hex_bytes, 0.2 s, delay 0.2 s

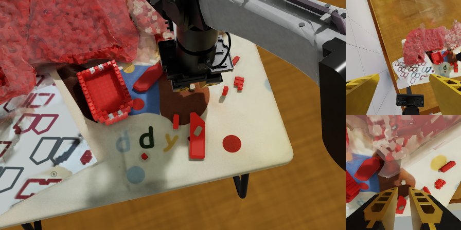R 41 671 345, 1 100 0, 98 -1 18, 20. L -356 388 273, -3 87 48, 100 1 3, 94. Camera 703, 1 92 39, 100 -1 0

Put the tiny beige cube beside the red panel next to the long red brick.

81C80C854806804754CA9800800800800800800000
